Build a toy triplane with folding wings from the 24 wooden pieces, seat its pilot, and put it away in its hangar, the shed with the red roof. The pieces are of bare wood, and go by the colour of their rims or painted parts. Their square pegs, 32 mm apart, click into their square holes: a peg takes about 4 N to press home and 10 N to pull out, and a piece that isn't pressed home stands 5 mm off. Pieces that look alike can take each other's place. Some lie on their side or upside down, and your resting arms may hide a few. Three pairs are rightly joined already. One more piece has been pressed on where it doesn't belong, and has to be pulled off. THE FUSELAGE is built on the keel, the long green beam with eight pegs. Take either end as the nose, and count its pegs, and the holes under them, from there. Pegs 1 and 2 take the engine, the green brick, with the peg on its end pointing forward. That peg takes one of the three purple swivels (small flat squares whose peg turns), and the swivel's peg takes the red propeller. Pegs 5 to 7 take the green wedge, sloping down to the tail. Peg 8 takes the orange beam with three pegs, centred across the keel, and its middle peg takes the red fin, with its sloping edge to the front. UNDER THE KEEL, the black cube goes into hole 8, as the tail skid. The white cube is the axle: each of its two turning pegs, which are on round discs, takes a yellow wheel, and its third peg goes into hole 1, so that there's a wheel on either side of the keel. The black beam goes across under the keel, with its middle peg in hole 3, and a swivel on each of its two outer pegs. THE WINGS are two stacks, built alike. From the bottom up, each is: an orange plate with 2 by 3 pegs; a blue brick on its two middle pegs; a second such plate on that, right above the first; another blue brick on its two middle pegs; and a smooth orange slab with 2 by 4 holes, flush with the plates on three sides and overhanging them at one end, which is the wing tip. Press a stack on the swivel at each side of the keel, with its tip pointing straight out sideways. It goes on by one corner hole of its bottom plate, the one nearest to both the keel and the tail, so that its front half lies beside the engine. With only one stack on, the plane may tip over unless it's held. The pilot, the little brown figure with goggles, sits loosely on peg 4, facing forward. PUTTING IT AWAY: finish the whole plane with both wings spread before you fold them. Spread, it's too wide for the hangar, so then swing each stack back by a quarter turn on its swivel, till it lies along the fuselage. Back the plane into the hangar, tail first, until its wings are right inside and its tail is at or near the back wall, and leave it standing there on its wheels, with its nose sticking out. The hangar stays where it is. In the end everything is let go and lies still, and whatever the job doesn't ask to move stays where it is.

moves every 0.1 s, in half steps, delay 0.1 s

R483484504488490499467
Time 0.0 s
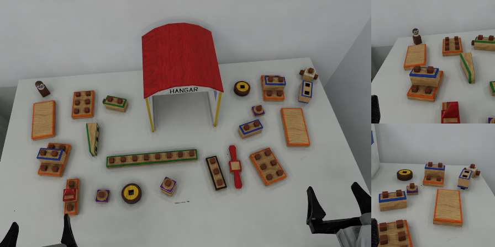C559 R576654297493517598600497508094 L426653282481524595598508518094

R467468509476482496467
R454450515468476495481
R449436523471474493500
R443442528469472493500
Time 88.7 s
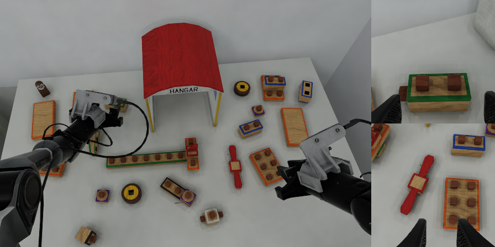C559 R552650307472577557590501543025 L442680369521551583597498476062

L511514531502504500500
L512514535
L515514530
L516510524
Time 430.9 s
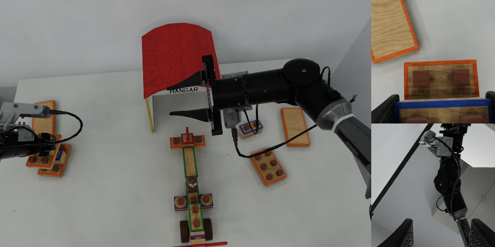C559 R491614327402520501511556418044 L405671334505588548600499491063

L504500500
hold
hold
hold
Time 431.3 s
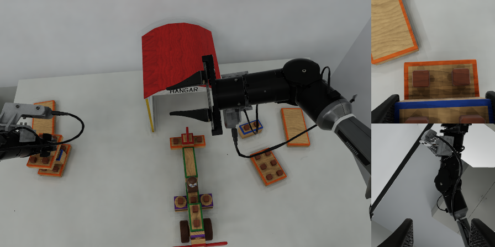C559 R491614327402520501511556418044 L406672334505588548600500490063

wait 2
L500502500
L500504500
L500506502
L502506502
L502508502
L500508500
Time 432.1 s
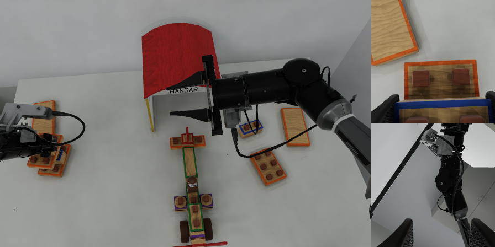C559 R491614327402520501511556418044 L406672334505587549599500490063

L500510500
L500512502
L500512502
L500510500
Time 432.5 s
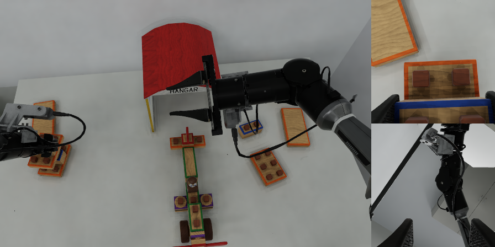C559 R491614327402520501511556418044 L406672335505587549599500490063

L500508500
L500506500
L500506500
L500506500
L500504500
hold
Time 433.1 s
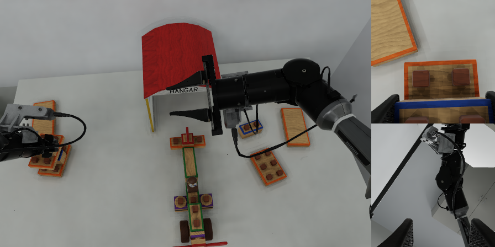C559 R491614327402520501511556418044 L406673335505587549599500490063

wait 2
L500502500
L498504500
L500510498498502498490
L501514494
L501516492496502498490
L503522488492500497490
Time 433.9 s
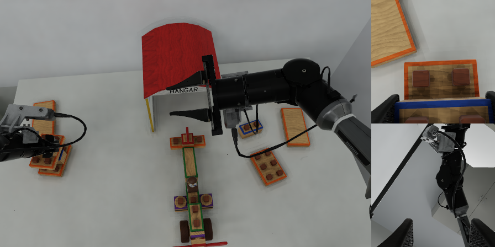C559 R491614327402520501511556418044 L406674335506587549599500489063

L503524486492500497490
L504530484490500497490
L506534483490502497490
L506538481488502497490
L508542479486502495490
L509546475485502494490
L509546475485502494490
L511548471485502494490
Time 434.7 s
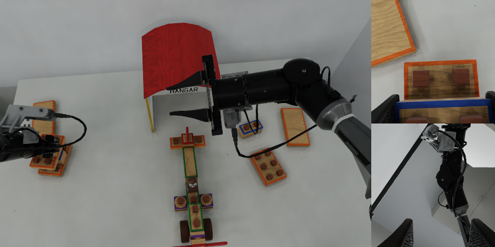C559 R491614327402520500511556418044 L406675335506587549599500489063

L513552469483504494490
L513552469483504494490
L514554465481504494490
L516556463481504492490
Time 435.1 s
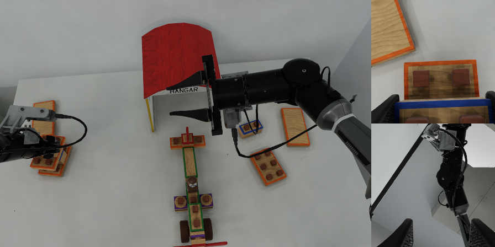C559 R491614327402520500511556418044 L406675335506587548599500489063

L516556463481504492490
L516560459479504492490
L500500500500500500490
hold
L500508496
L500508496
L500508496498500500531
L502508496498500500531
L502508496498500500525
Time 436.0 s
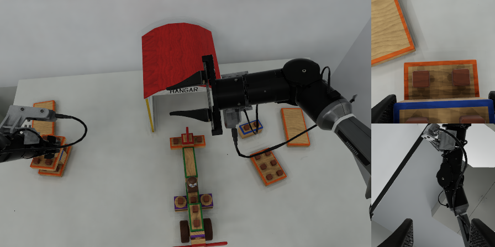C559 R491614327402520500511556418044 L406676335506587548599500489077

L502506496498500500506
L500502496
hold
hold
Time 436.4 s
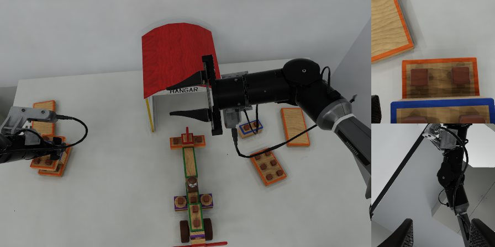C559 R491614327402520500511556418044 L406676335506588547599499489092

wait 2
L499474492
L496450483
L486436495504496500500
L474430513508492501500
L461444544510486503500
